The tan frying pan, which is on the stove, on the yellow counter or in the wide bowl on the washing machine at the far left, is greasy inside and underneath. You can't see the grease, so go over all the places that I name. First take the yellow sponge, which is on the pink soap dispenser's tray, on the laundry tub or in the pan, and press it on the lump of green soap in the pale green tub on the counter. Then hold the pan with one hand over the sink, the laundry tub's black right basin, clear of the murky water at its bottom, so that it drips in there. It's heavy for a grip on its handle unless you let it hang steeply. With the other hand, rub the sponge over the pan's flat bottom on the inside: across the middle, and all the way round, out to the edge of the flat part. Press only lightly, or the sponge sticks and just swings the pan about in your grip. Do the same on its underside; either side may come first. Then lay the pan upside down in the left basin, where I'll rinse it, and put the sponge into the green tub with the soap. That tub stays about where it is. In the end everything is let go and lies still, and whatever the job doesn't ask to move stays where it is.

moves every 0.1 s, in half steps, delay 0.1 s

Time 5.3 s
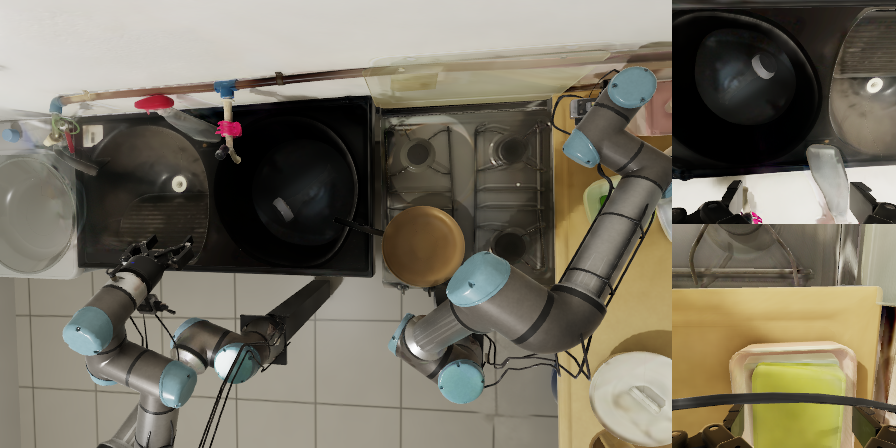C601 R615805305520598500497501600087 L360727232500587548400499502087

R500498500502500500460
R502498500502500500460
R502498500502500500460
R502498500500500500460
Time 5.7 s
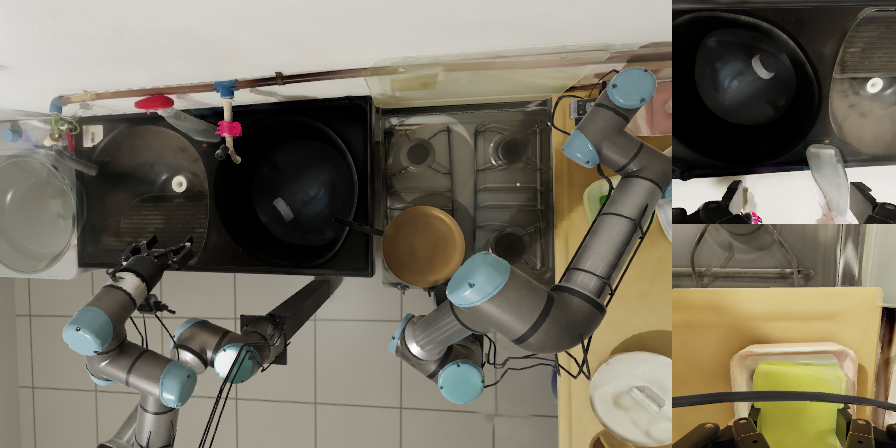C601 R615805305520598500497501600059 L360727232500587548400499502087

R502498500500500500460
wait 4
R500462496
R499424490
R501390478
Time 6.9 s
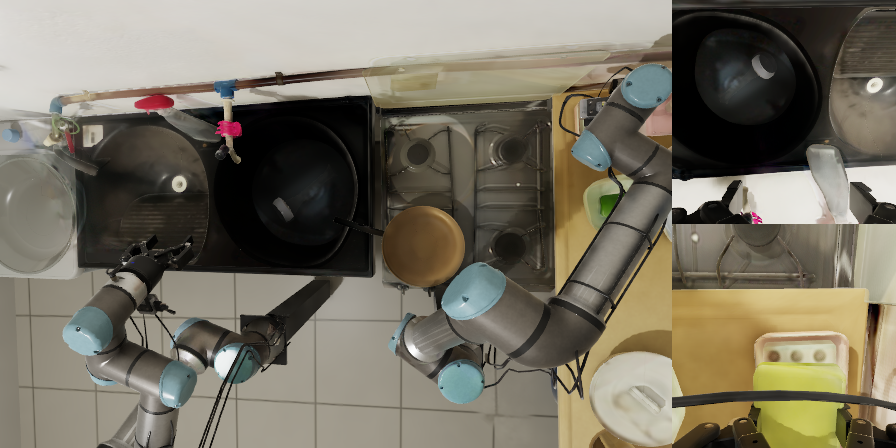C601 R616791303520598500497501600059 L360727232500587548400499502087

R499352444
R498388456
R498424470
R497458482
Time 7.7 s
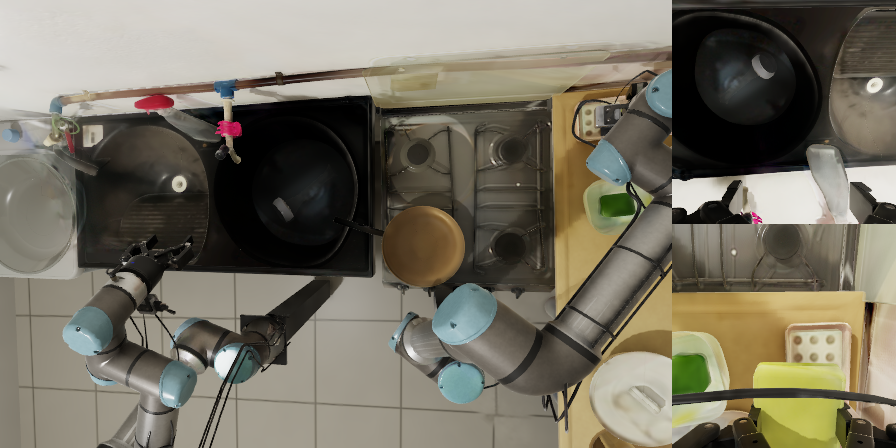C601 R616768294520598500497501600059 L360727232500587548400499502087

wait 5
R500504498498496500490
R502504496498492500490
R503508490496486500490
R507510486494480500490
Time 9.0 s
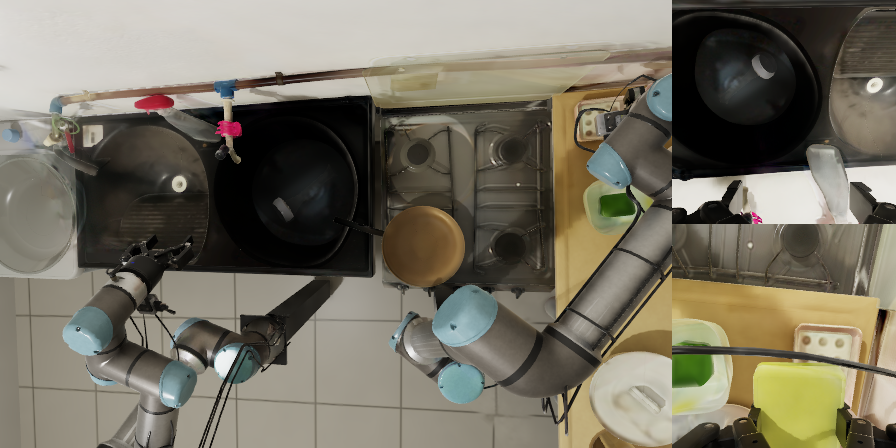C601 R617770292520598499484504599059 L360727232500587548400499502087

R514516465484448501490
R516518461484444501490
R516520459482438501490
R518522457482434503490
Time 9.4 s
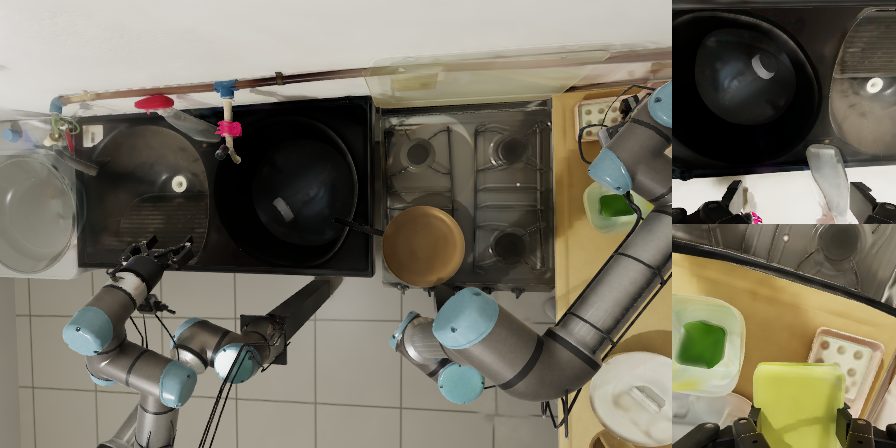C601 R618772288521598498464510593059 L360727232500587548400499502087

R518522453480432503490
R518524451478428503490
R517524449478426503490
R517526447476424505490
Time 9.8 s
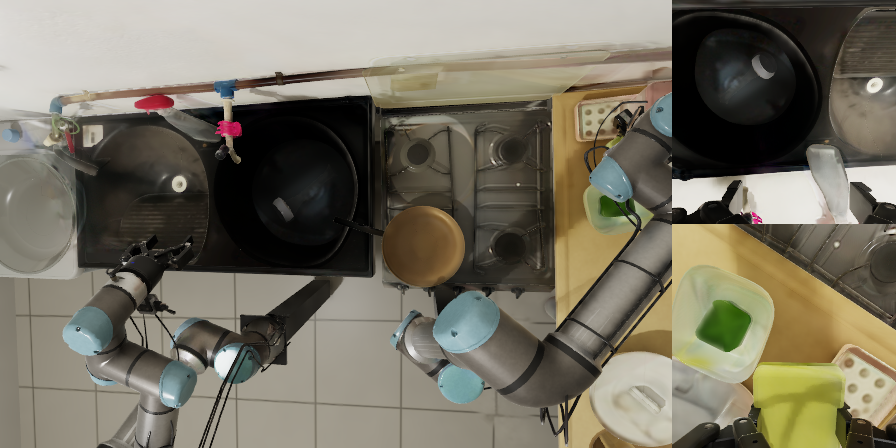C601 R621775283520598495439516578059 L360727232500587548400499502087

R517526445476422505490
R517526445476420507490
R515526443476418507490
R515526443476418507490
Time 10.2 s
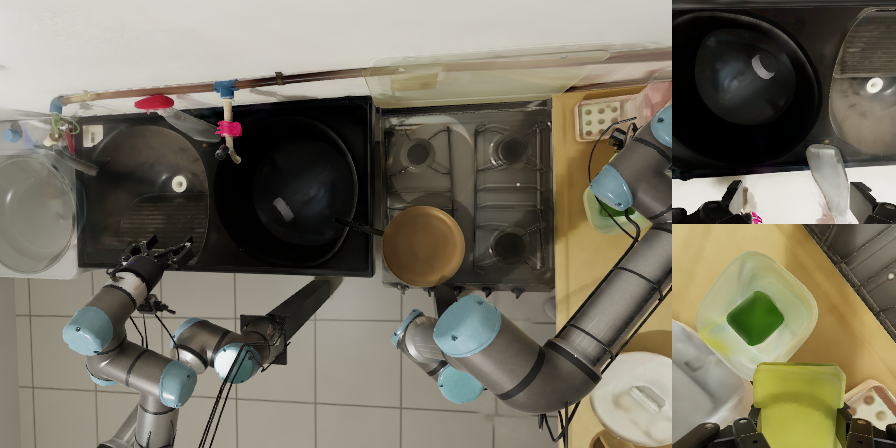C601 R623778276520598492417521552059 L360727232500587548400499502087

R513526443476418507490
R513526443476418509490
R511526443476420509490
R511526443477420511490
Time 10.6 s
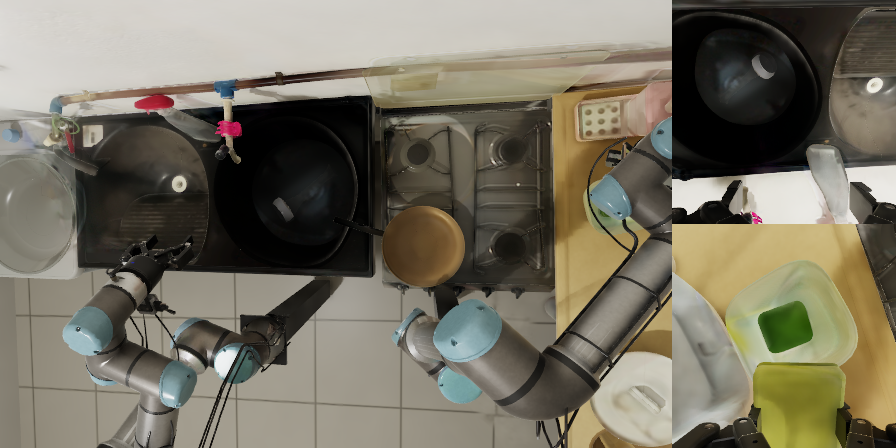C601 R624781271520597490405522523059 L360727232500587548400499502087

R509526445479422511490
R509526445479424511490
R507524448479428511490
R507524450481430511490
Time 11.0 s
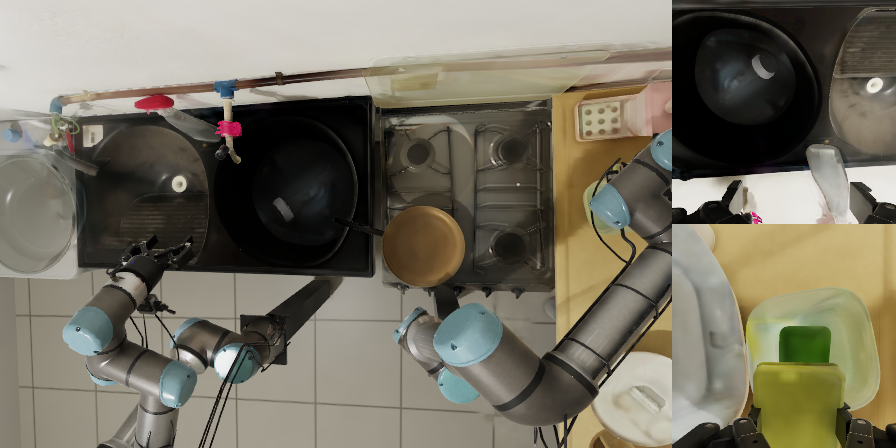C601 R626784263519597487403517485059 L360727232500587548400499502087

R506522452481434511490
R506520454483436511490
R504518458483442511490
R504516460484446509490
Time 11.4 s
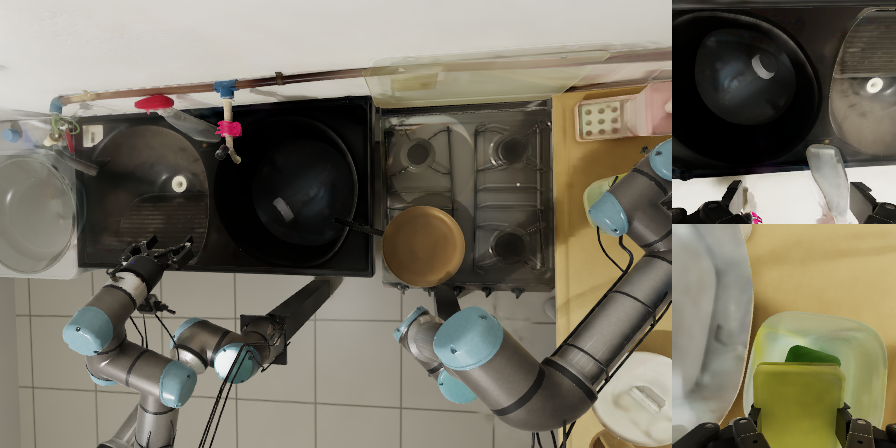C601 R626787257519597485410511457059 L360727232500587548400499502087

R502516464486450509490
R502514468488456509490
R503512472490462507490
R501510476492468506490
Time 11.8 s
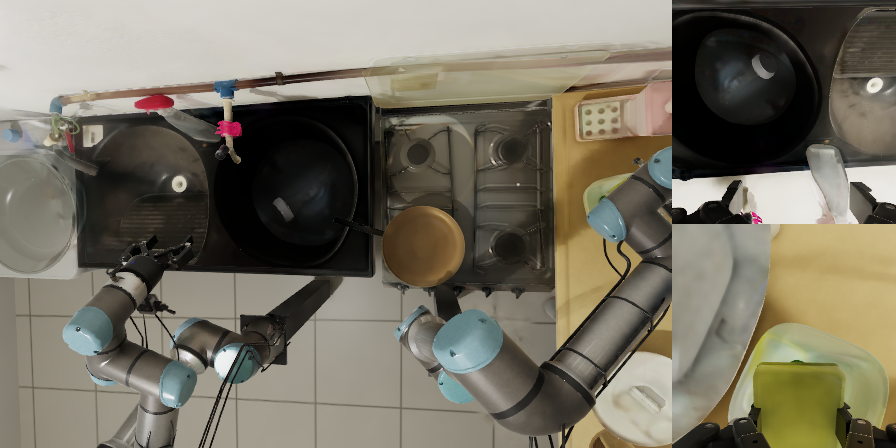C601 R627789253519597483421504438059 L360727232500587548400499502087

R501508482492476504490
R501504486494482504490
R500502492496490502490
R500500494498494500490
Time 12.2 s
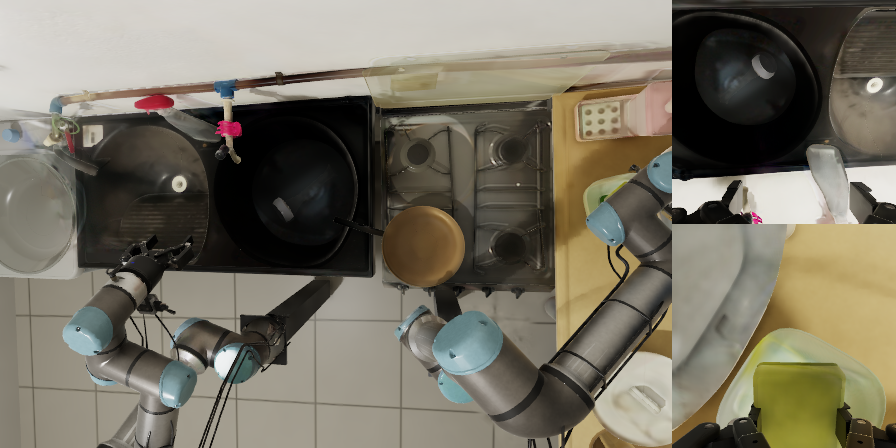C601 R627790251518597482429501430059 L360727232500587548400499502087

R500500496
hold
hold
hold
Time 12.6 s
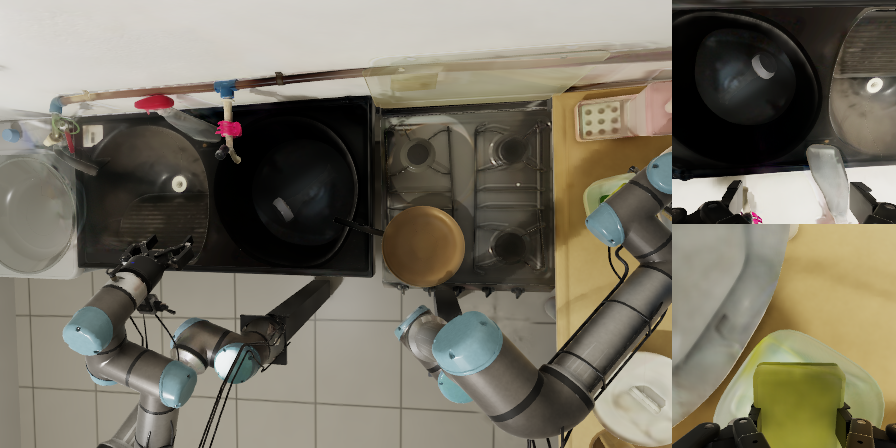C601 R627790250519597482430500428059 L360727232500587548400499502087

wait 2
R498510500
R498520500
R498528498
R498534498
R498538498
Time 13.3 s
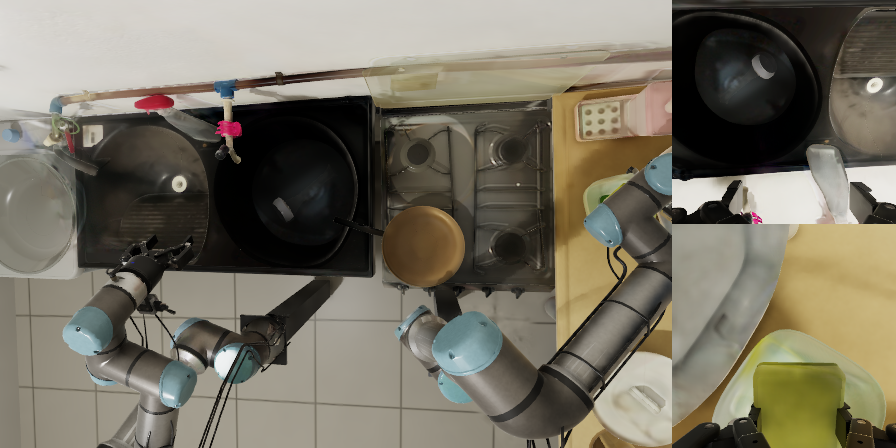C601 R627791250519597482430500428059 L360727232500587548400499502087

R498536498
R500534498
R500532498
R500530498
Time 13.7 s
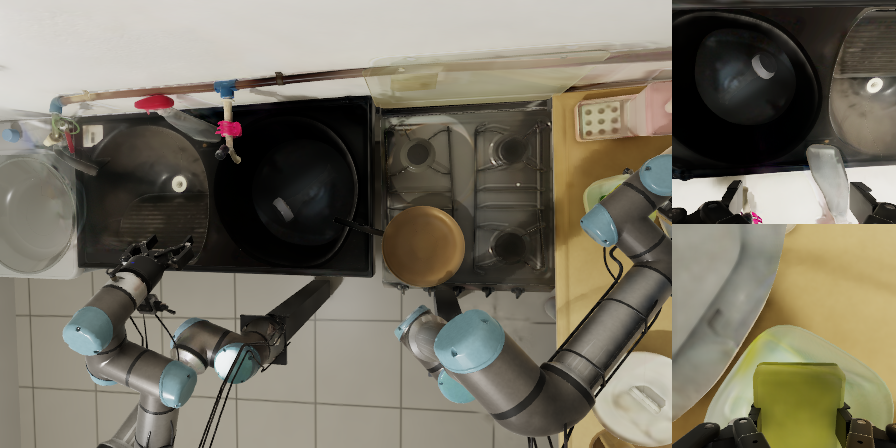C601 R627796250519597482430501428059 L360727232500587548400499502087

R500530498
R500528498
R500526498
R500524498
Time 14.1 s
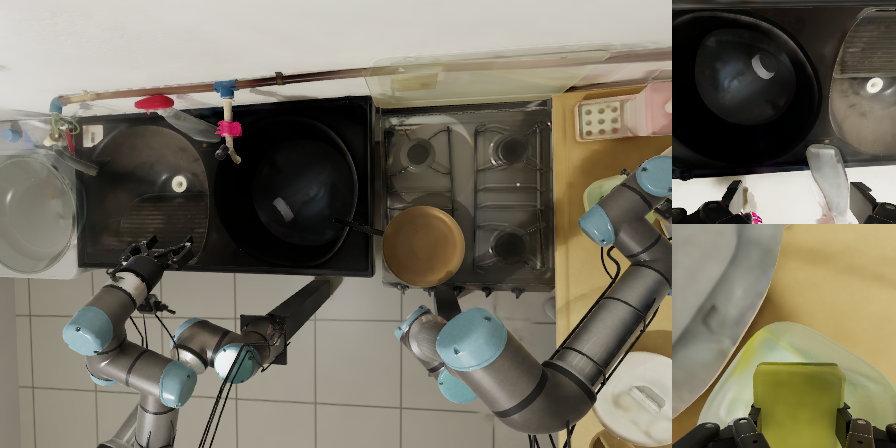C601 R627799250519597482430501428059 L360727232500587548400499502087

R500522498
R500520498
R500520498
R500518498
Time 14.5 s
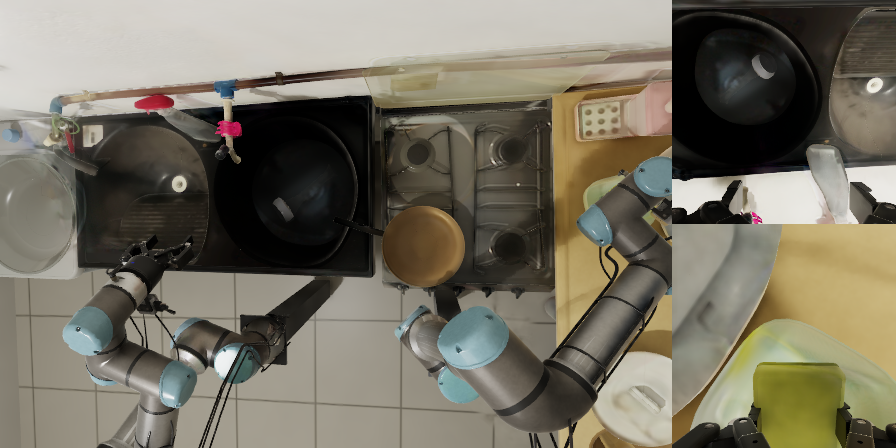C601 R627801249519597482430501428059 L360727232500587548400499502087

R500518498
R500518498
R500518498
R500518498
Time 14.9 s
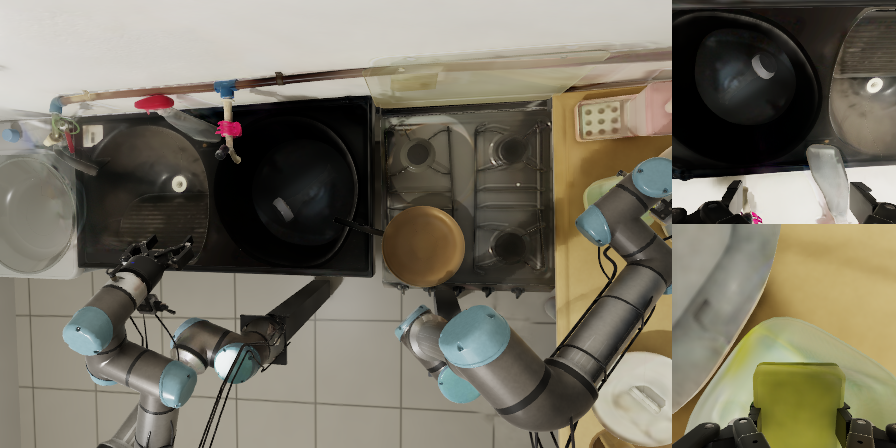C601 R627803249519597482430501428059 L360727232500587548400499502087

R500518498
R500518500
R500516500
R500516500
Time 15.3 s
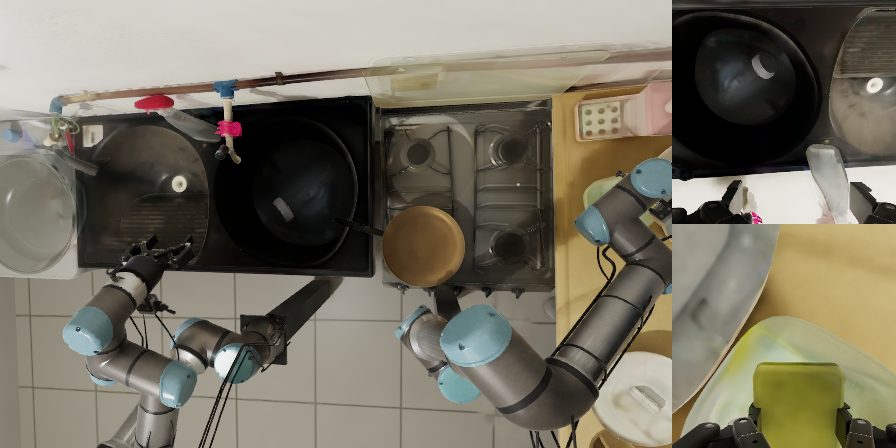C601 R627804249520596482430501428059 L360727232500587548400499502087

R498516500
R496514498
R496512498
R494510498
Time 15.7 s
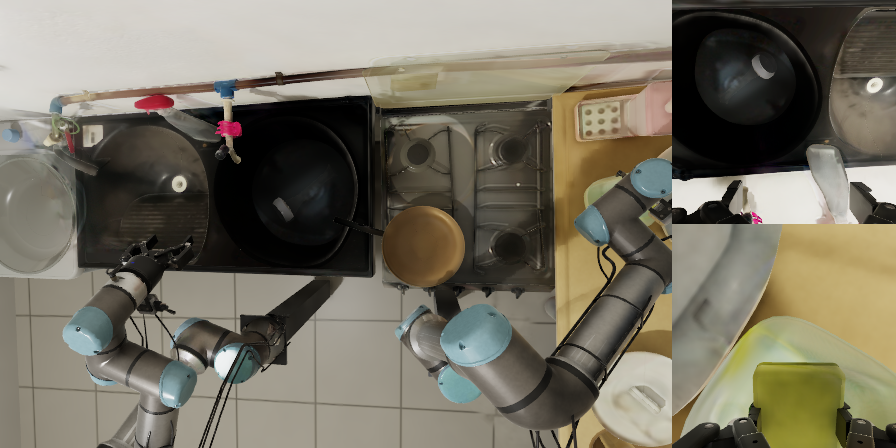C601 R627804249520596482430501428059 L360727232500587548400499502087

R494508498
R494508498
R494506498
R494506500
R494506500
R494504500
R494504500
R496504500
R496504500
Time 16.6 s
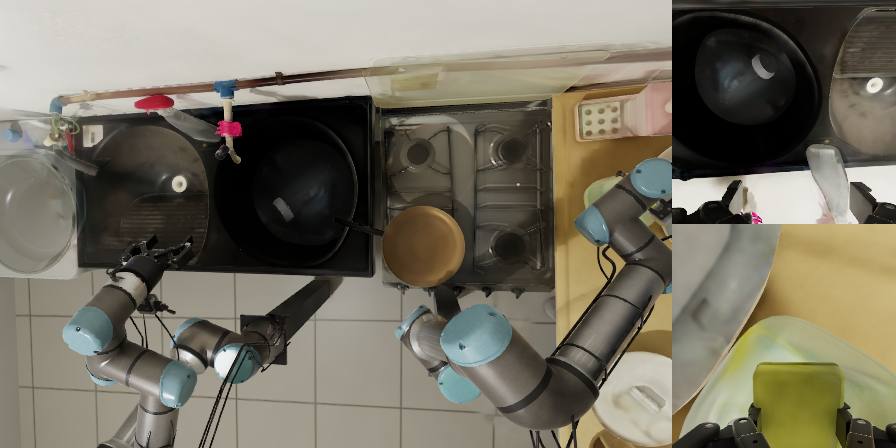C601 R627804249520596482430501428059 L360727232500587548400499502087

R496504500
R500500500
hold
R500498500
R500496502
R502496502
R502498502
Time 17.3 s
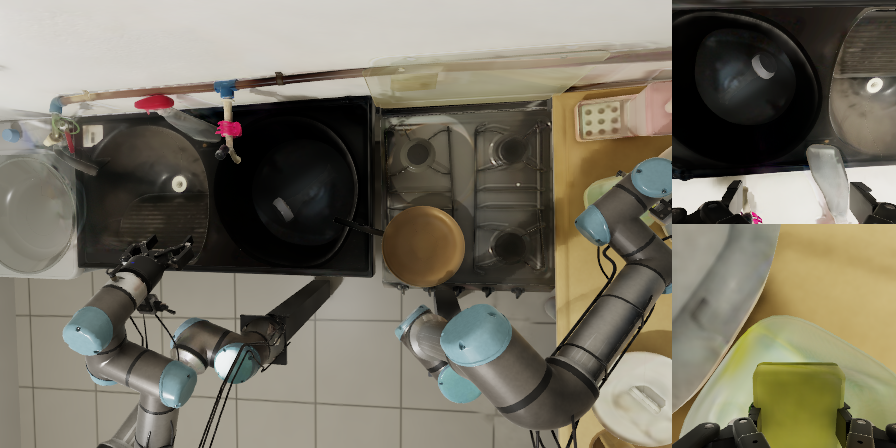C601 R627804249519596482430500428059 L360727232500587548400499502087

hold
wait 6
R494456500502502498490
R490410501502506498490
R470378506506520496490
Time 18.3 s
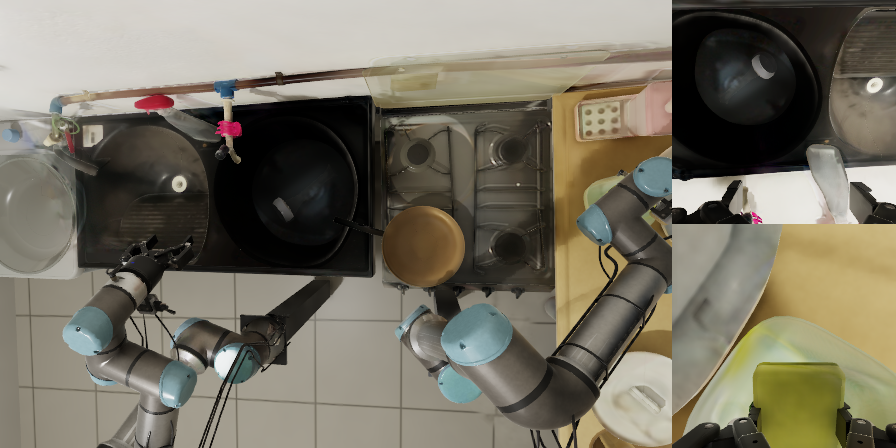C601 R627802249519597482430500428059 L360727232500587548400499502087

R452360510510534495490
R435362513512546495490
R423366516514554495490
R415372516514558495490
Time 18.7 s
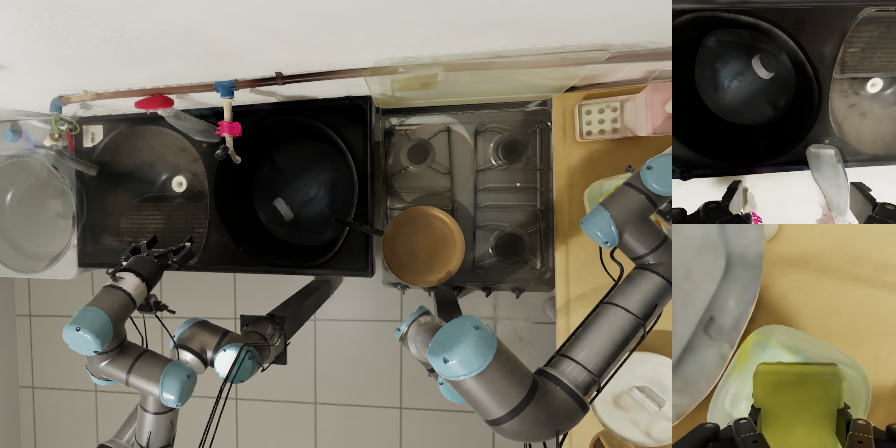C601 R623788250518597483422503437059 L360727232500587548400499502087

R413374516514560495490
R411376517516562493490
R411378519516562493490
R411378519516562493490
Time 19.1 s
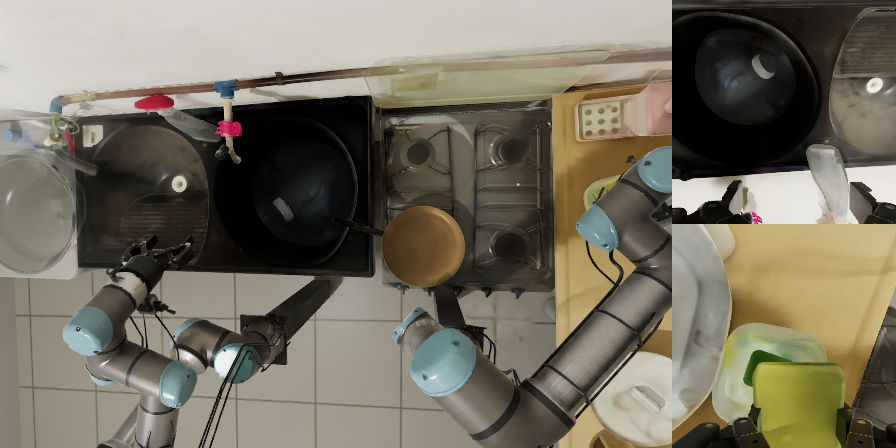C601 R613773252516597484409508459059 L360727232500587548400499502087

R411378519516562495490
R431406514512546495490
R452434508508532498490
R472462503504518498490
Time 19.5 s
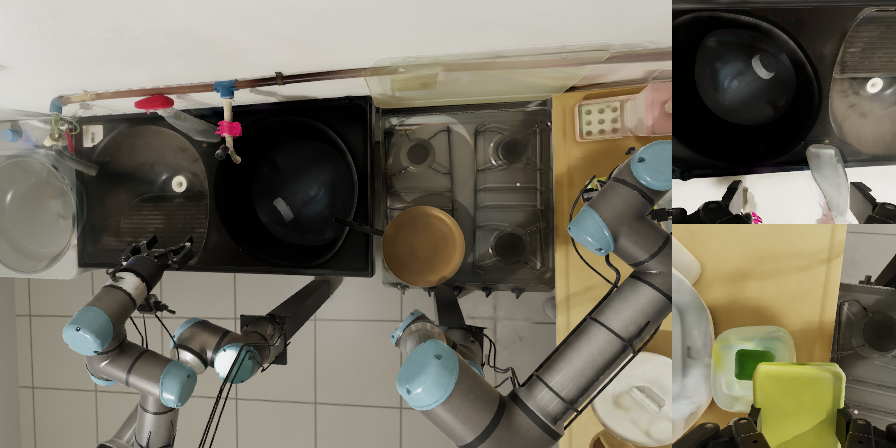C601 R603759254514598486402512482059 L360727232500587548400499502087

R484480503502510498490
R492488500
R494492500
R498494500
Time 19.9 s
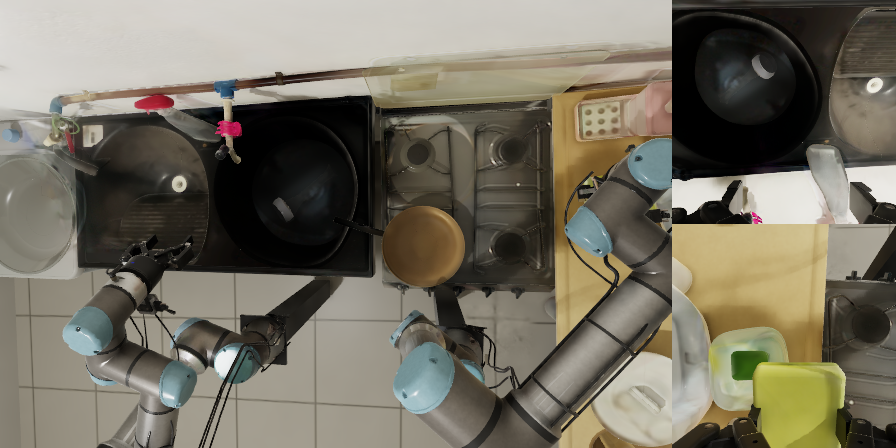C601 R600756255514598486401512488059 L360727232500587548400499502087

hold
hold
hold
hold
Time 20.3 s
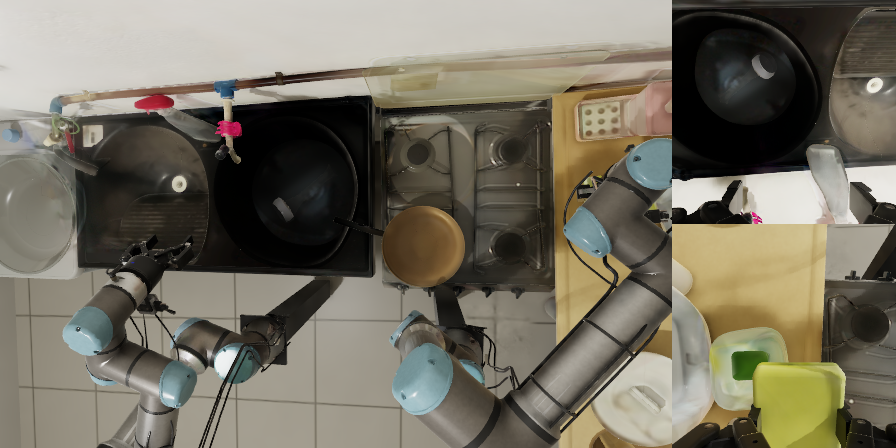C601 R600756255514598486401513489059 L360727232500587548400499502087

hold
L504504504500500498500
L519516511496496492500
L541532524491492484500
L568556537485486473500
L597578549478478463500
L623602558472472453500
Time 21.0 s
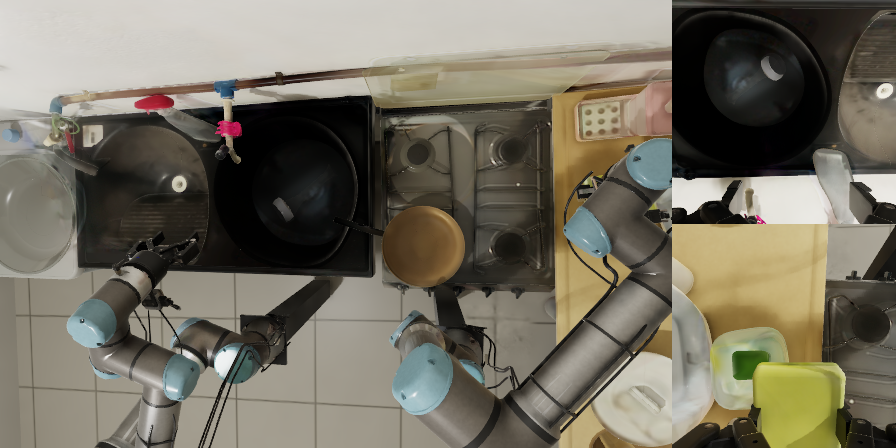C601 R600755255514598487402513489059 L364730234504589546400505499087

L645622563463464444500
L663640562455458438500
L675654557447452435500
L685666547438448433500
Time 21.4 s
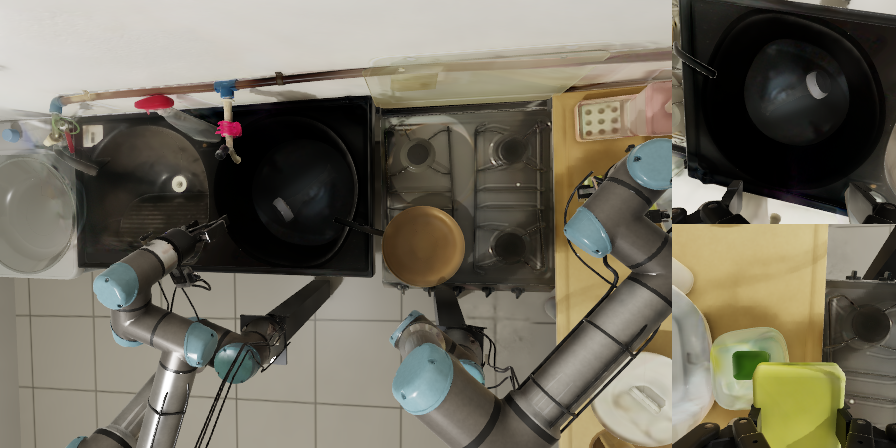C601 R600755255514598487401513489059 L378741241516592537404523486087

L688672534430444433500
L687674520423442436500
L681670507417440440500
L672666493411440444500
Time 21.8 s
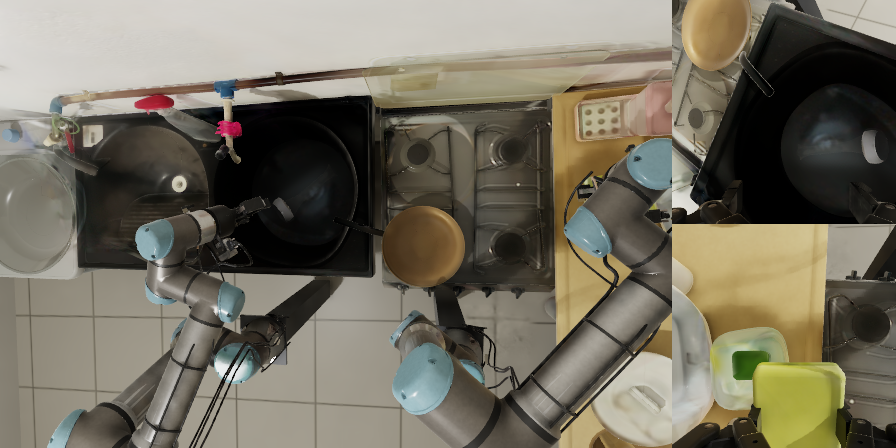C601 R600756255514598487401513489059 L403764247539591516422542453087

L659656480409442451500
L645644471410446457500
L628630463410450463500
L612614458414456468500
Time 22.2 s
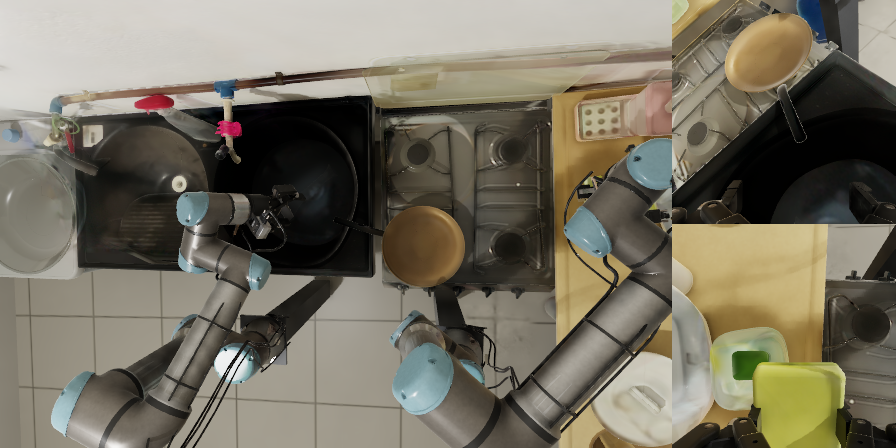C601 R600756255514598486401513489059 L423783246557582495446533423087

L594598459423460474500
L576580460431466480500
L558564467445474485500
L541544474459482488500
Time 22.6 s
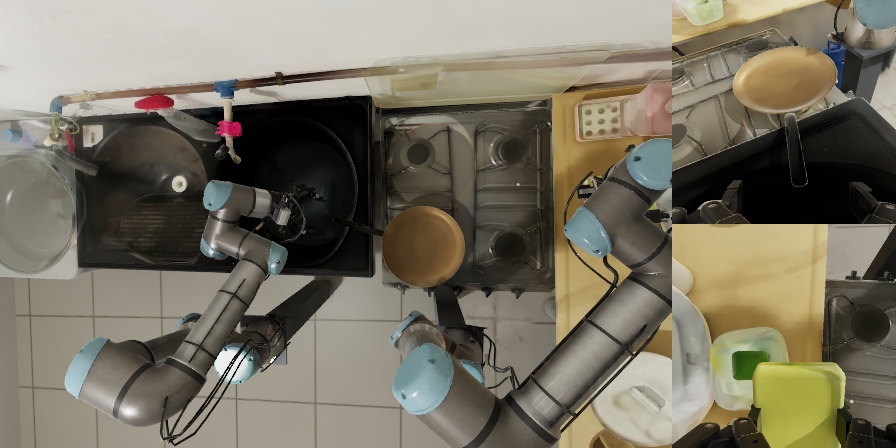C601 R600756255514598486401513489059 L435795241568570481463510408087

L525528483474488493500
L513516489484494495500
L508510494492496498500
L504506496
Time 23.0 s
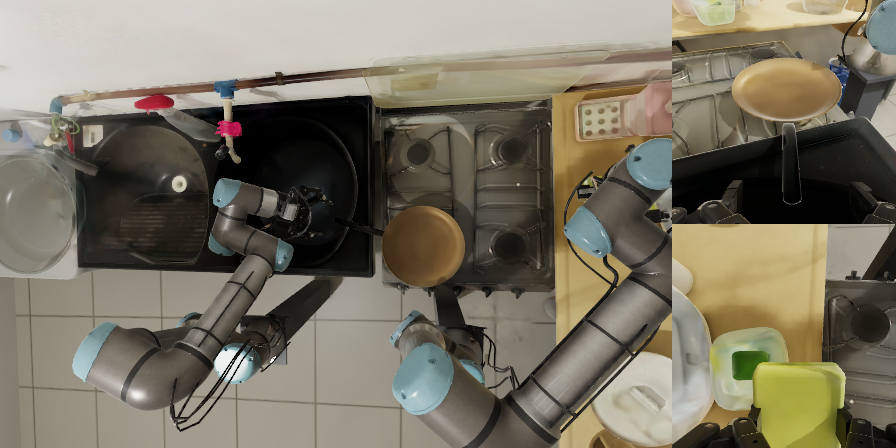C601 R600756255514598486401513489059 L438799239572565476469499405087

L502504498
hold
hold
hold
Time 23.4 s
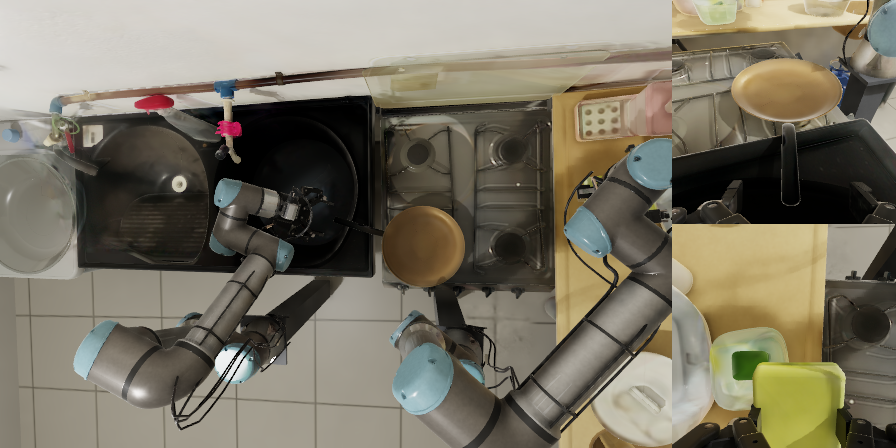C601 R600756255514598486401513489059 L439800238572564476470498405087

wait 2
L512514499
L540548494
L565582485
L571590480498500500500
L555572481
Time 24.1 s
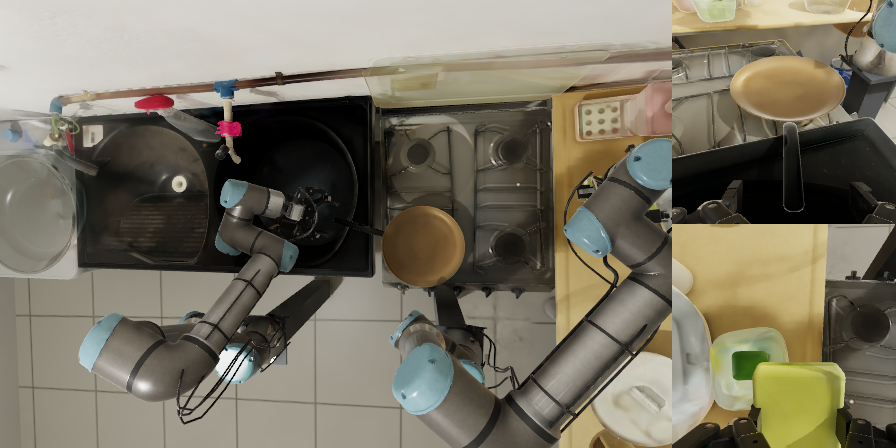C601 R600756255514598486401513489059 L443805238572565476470498405087

L535548486
L520526491
L510512495
L504506498
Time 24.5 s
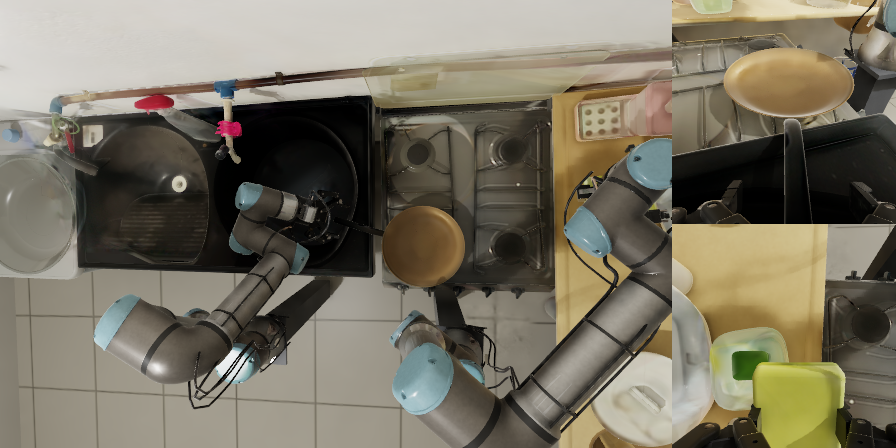C601 R600756255514598486401513489059 L448811236572564475470497405087

hold
hold
hold
hold
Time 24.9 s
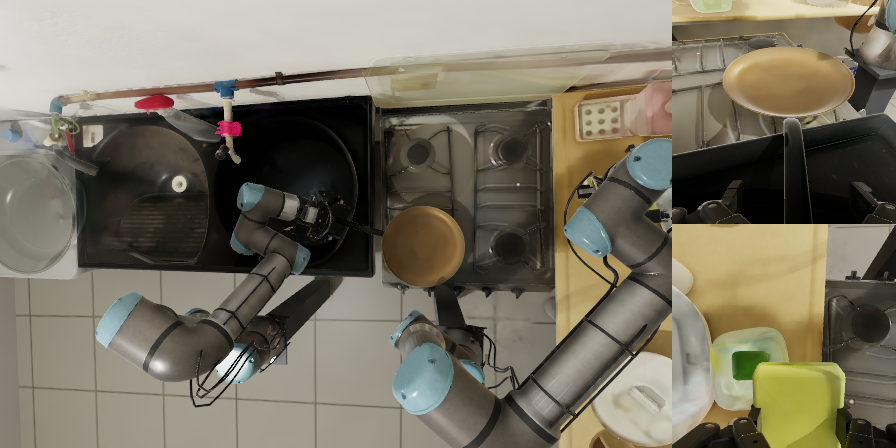C601 R600756255514598486401513489059 L449812235572564475470497405087

hold
hold
hold
hold
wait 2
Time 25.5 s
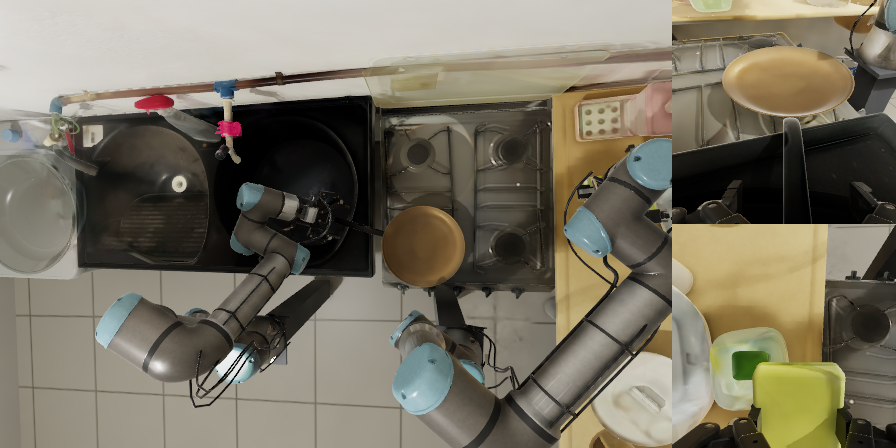C601 R600756255514598486401513489059 L448812235572564475470497405087

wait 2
L502500502500500500460
L500500500500500500460
L500500500500500500460
hold
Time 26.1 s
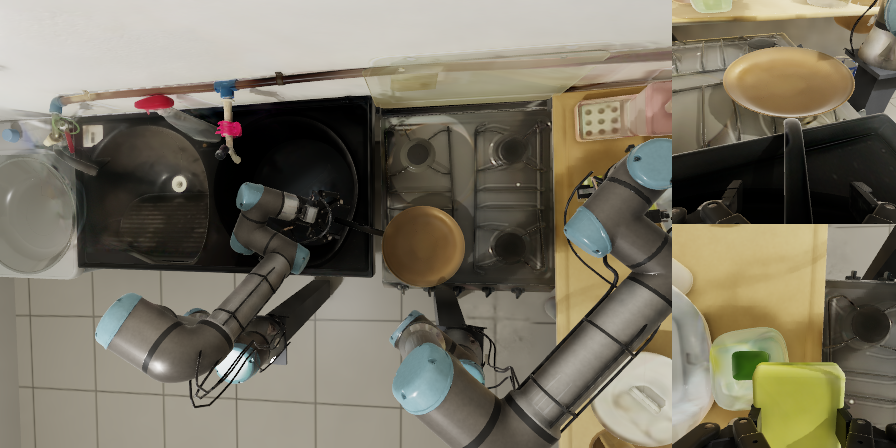C601 R600756255514598486401513489059 L448812236572564475470497405081

L500502500500500500460
L500502500500500500460
L500502500500500500460
L500502500500500500460
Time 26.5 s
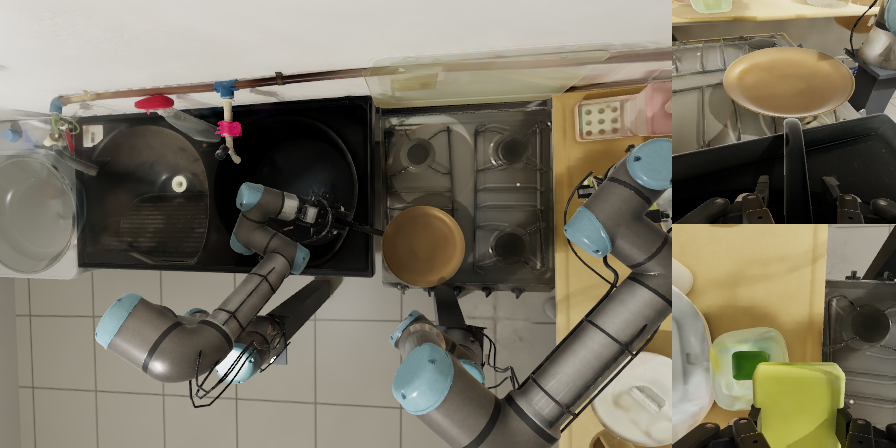C601 R600756255514598486401513489059 L449812236572564475470497405042

L500502500500500500464
L500500500500500500478
L500500500500500500480
L500500500500500500480
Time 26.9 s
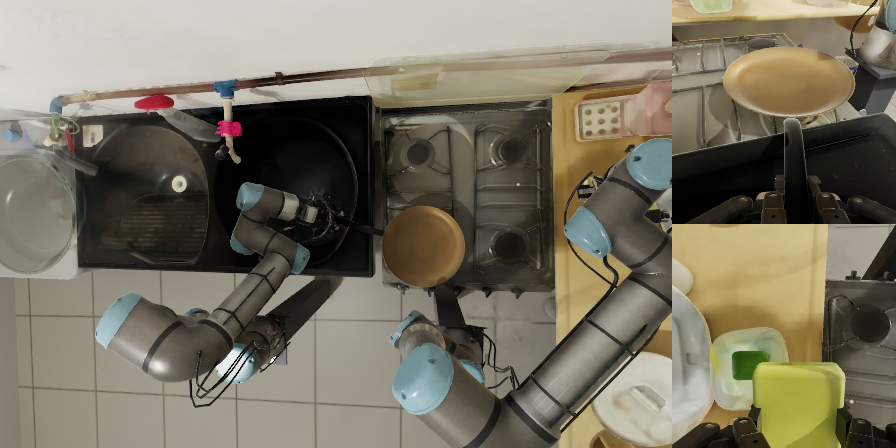C601 R600756255514598486401513489059 L449812236572564475470497405021

L500500500500500500480
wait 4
L512456495502500506490
L526414491505500512490
L537372488507500520490
L547342486509500522490
L551328483509500526490
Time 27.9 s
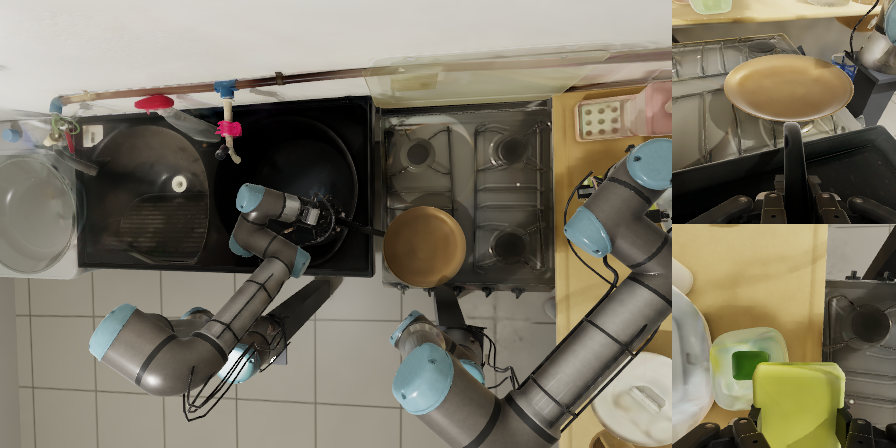C601 R600756255514598486401513489059 L451804235570568476470497405021

L541364486507500520490
L543362484507500520490
L547358484509500522490
L557346481509500524490
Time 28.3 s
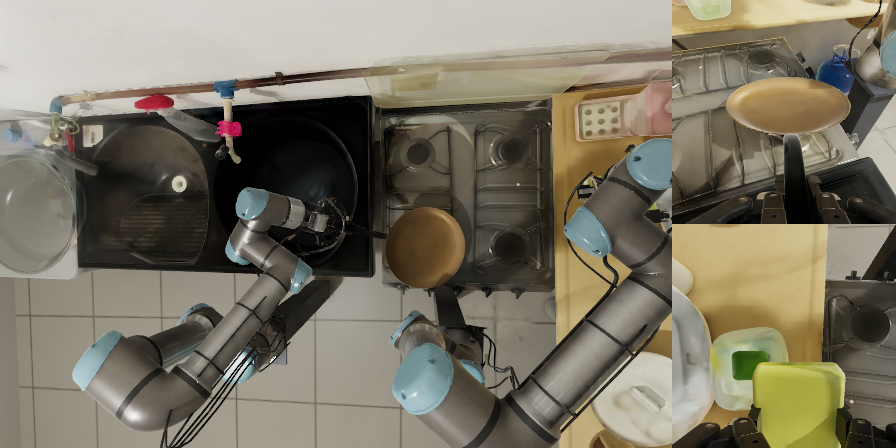C601 R600756255514598486401513489059 L457787233563575478470497405021

L567336479511500525490
L555372481509500520490
L559370479509500522490
L567368477509500524490
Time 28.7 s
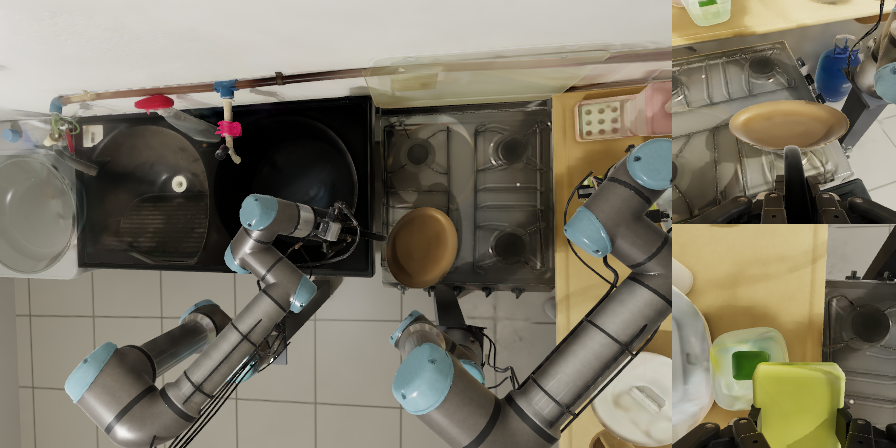C601 R600756255514598486401513489059 L463771231556581481470498405021

L579358474511500525490
L589348469511500527490
L569380474509500522490
L573378474509502522490
